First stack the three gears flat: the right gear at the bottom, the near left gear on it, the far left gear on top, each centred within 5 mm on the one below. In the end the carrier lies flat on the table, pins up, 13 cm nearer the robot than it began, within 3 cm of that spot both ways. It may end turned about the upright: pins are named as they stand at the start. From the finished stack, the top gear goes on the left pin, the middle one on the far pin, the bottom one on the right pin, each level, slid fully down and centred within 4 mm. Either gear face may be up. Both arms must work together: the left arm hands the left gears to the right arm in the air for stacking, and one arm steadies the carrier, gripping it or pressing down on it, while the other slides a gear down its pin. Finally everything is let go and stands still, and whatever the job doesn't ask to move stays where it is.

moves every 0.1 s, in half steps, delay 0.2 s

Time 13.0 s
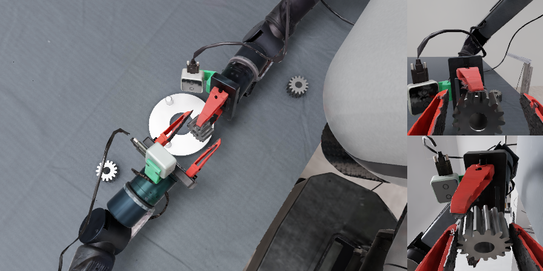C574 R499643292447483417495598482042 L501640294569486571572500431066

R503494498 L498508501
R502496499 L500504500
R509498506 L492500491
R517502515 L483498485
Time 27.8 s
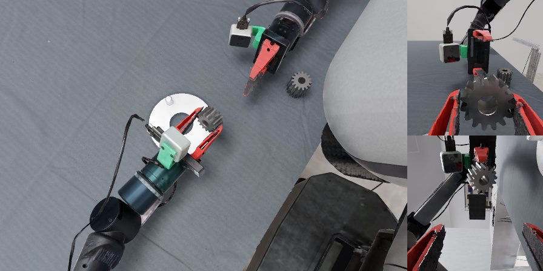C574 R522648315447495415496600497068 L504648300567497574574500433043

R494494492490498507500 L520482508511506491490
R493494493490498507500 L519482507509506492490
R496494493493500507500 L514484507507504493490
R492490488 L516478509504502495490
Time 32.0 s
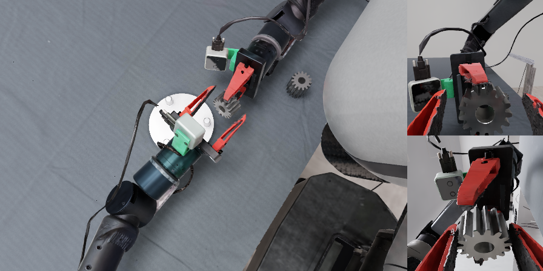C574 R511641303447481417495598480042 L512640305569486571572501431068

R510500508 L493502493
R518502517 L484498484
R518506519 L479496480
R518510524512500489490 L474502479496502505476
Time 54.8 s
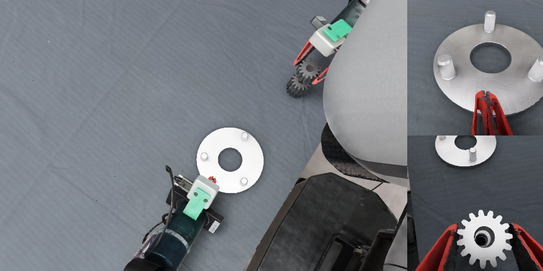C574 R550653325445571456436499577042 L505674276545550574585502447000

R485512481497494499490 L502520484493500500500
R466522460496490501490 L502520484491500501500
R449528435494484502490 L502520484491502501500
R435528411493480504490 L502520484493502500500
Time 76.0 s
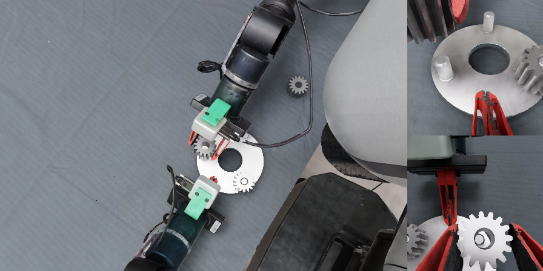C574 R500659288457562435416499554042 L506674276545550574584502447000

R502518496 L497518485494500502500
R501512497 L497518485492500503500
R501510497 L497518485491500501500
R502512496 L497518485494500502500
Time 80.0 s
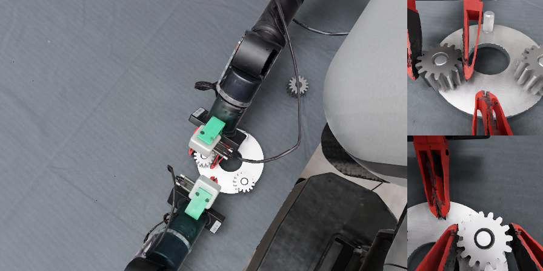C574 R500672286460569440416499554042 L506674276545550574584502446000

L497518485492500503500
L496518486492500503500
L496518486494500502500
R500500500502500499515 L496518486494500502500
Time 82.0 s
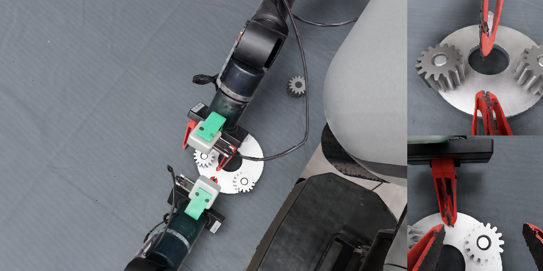C574 R500663285461570440416500554068 L506674276546550573584502446000

R498466501 L497518485494500502500
R498470501 L496518486493500500500
R498482501 L496518486493500500500
R501492502 L497518485491500501500
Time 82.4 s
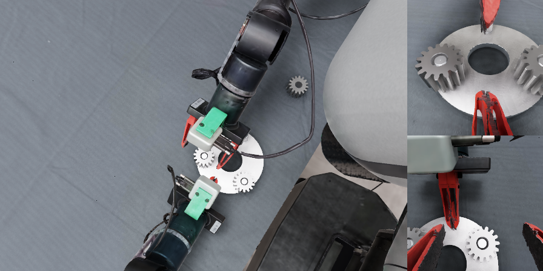C574 R500657285461570440416499554068 L506674276546550573584502446000

L496518486492500503500
L496518486492500503500
L496518486494500502500
L496518486494500502500
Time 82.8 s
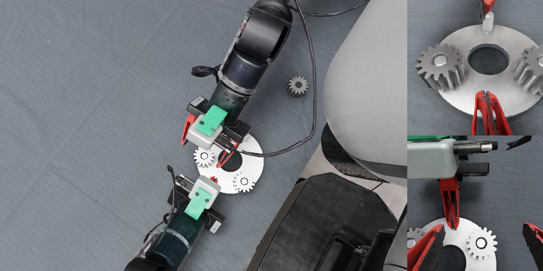C574 R500656285460570440416499554068 L506674276546550573584502446000

L496518486494500502500
L496518486494500502500
L496518486493500500500
L496518486493500500500
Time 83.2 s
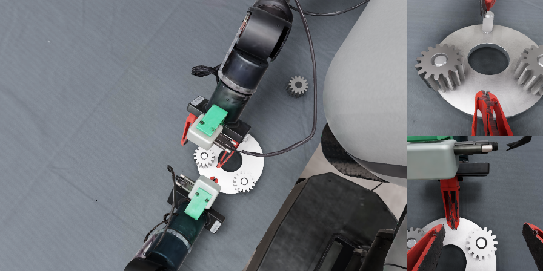C574 R500655285460570440416499554068 L506674276546550573584502446000

L496518486491500501500
L496518486492500503500
L496518486492500503500
R503504505 L497518485494500502500
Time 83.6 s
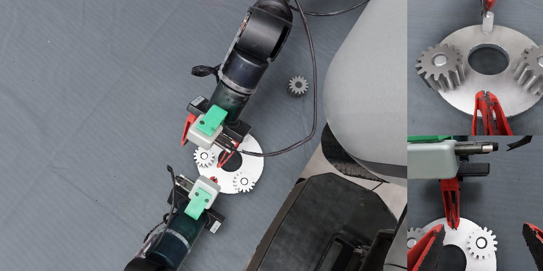C574 R500655285461570440416499554068 L506674276546550573584502446000

R514512522497502499500 L497518485494500502500
R533524543494504499500 L496518486494500502500
R556536566495508496500 L496518486494500502500
R576544581494512494500 L496518486493500500500
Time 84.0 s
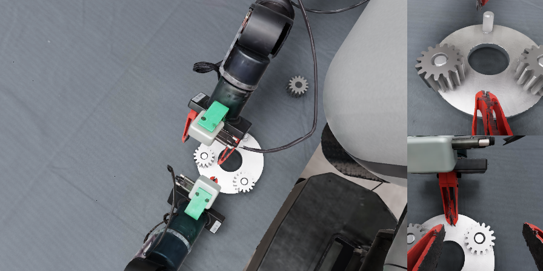C574 R501656288460569440416498554068 L506674276546550573584502446000

R591542593495514496500 L496518486493500500500
R606542600497516495500 L496518486492500503500
R618536601499518496500 L496518486492500503500
R625528597502518496500 L497518485494500502500
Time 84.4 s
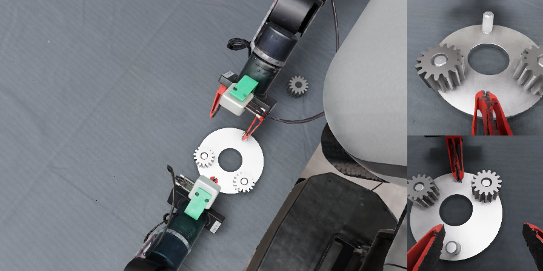C574 R515662303457567439419501559068 L506674276546550573584502446000

R626518591505516497500 L496518486494500502500
R618508582507516496500 L496518486493500500500
R607500570507514496500 L494518484493500500500
R592494554508510497500 L497518485493500500500
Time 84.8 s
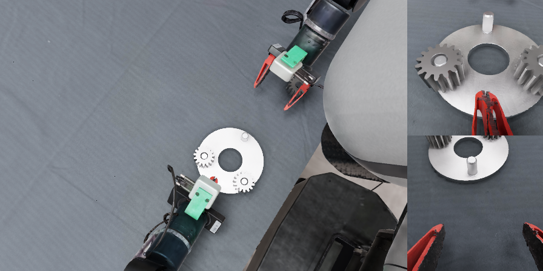C574 R538666320451567444426502567068 L506674276546550573584502446000

R571494541508508497500 L496518486492500503500
R544496523503504498500 L496518486492500503500
R521498510 L496518486492500503500
R504500499 L496518486494500502500
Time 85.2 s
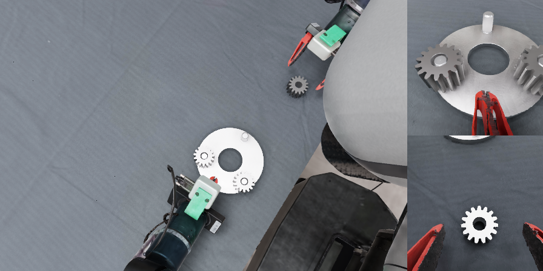C574 R554665330449571451430499572068 L506674276546550573584502446000

L497518485494500502500
L494518484493500500500
L496518486494500502500
L496518486491498501500
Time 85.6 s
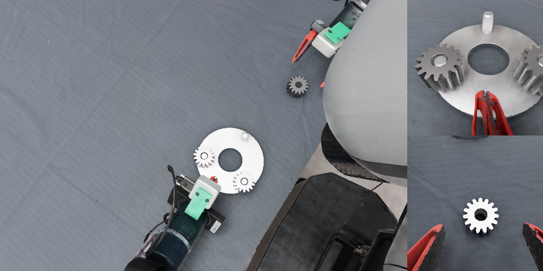C574 R555665330449571451430500572068 L506674276546550573584502446000

L496518486492500503500
L496518486494502502500
L494518484494500502500
L496518486493498500500
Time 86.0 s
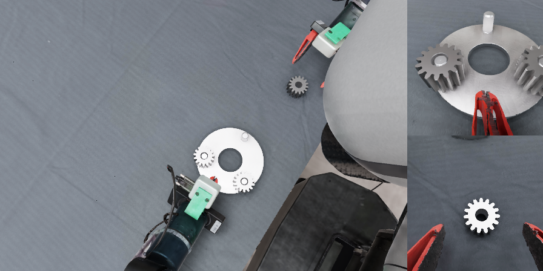C574 R555665330449571451430500572068 L506674276546550573584502446000

L496518486492500503500
L494518484492500503500
L494518484494500502500
L494518484494500502500
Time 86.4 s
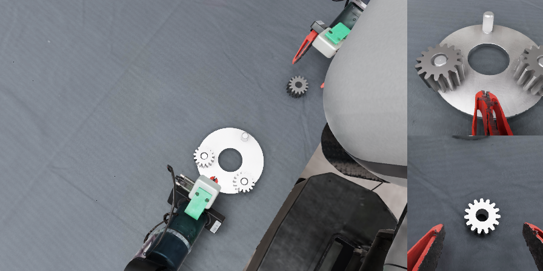C574 R555665330449571451430500572068 L506674276546550573584502446000

R496510498500502500500 L494518484494500502500
R495522496500504500500 L494518484494500502500
R494524494500504500500 L496518486493498500500
R491524494500504500500 L496518486491498501500
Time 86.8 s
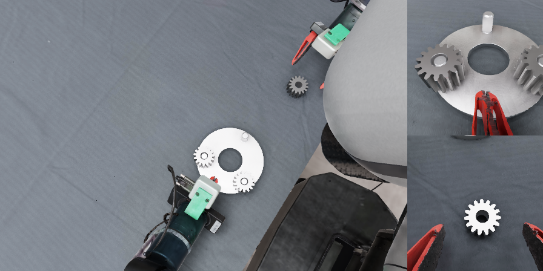C574 R555666330448570451431500572068 L506674276546550573584502446000

R490524492500506500500 L494518484492500503500
R489524491 L494518484494502502500
R494516494 L496518483494500502500
R492514496502502499500 L496518486491498501500
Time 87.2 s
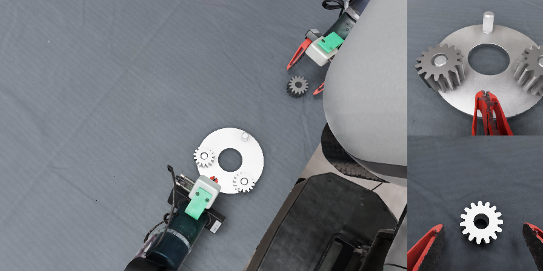C574 R553670328446570453433499575068 L506674276546550573584502446000

R493516497502506499500 L494518484492500503500
R493516493 L494518484494500502500
R495514496 L494518484494500502500
R493512497502504499500 L496518486493500500500
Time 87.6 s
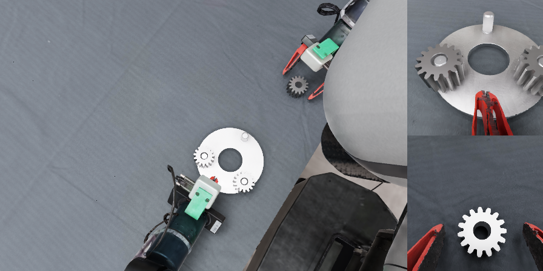C574 R551672327445570454435499576068 L506674276545550574584502447000

R494514499502508499500 L496518486493500500500
R496510498 L496518486491500501500
R499506498501500497460 L494518484492500503500
R501504504501502497460 L496518486492500503500
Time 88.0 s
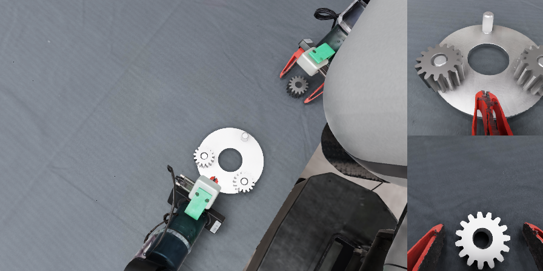C574 R550674326444570455437499578068 L506674276546550574584502446000

R499502506502502499460 L494518484494500502500
R499502506502500499460 L494518484494500502500
R499502506502500499460 L494518484491500501500
R501502504500502500460 L496518486492500503500
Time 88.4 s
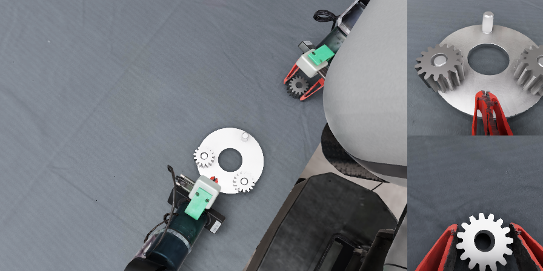C574 R550675325445570455437500578042 L506674276546550574584502446000

R501490504 L494518484492500503500
R501478504 L494518484494500502500
R501470502 L496518486494500502500
R497462499 L494518484493500500500
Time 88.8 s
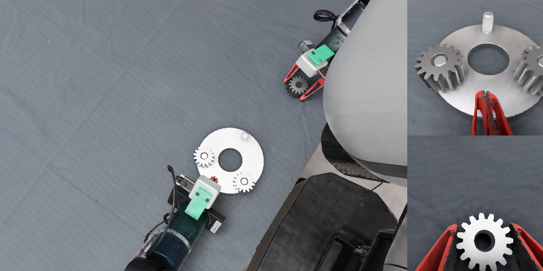C574 R550675326445571456438500578042 L506674276546550574584502446000

R495472496 L494518484494500502500
R495484496 L496518486492500503500
R497490495 L496518486492500503500
R496490493 L494518484492500503500
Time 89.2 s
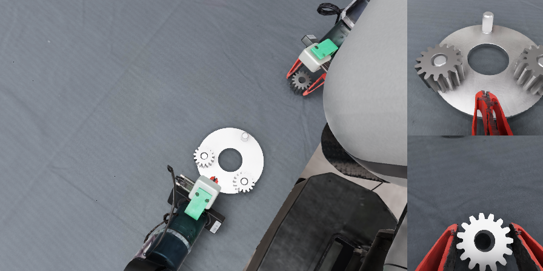C574 R551671327445572457438500579042 L506674276546550574584502446000

R496490493 L494518484494500502500
R496490493 L496518486494500502500
R495492496 L496518486493500500500
R496494498 L494518484491500501500
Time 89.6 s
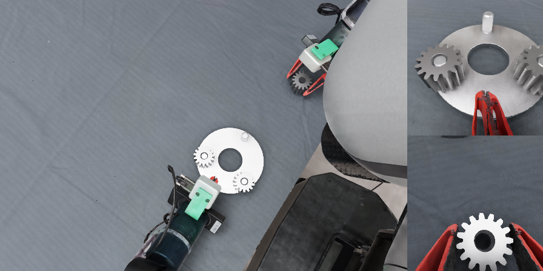C574 R551671326445571457438500579042 L506674276546550574584502446000

R499496498 L494518484491500501500
L496518486492500503500
L494518484492500503500
L494518484494500502500
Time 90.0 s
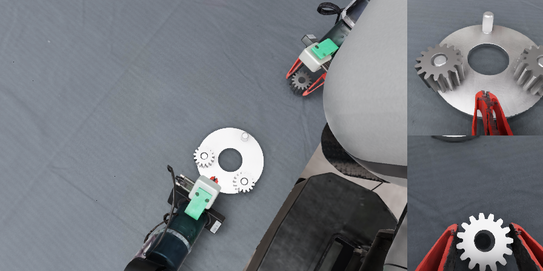C574 R550670326445571456438500578042 L506674276546550574584502446000

L496518486494500502500
R483498490498496501490 L496518486494500502500
R443492461495490503490 L494518484492500503500
R398480424491480508490 L494518484491500501500
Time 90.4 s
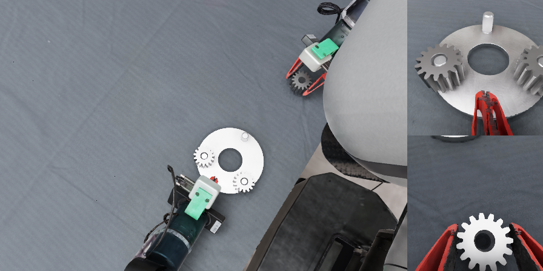C574 R550670326445571456438500578042 L506674276546550574584502446000

R371462387487466513490 L496518486494500502500
R374448370487458513490 L496518486494500502500
R398444381491460511490 L494518484494500502500
R436458415494472509490 L494518484493500500500
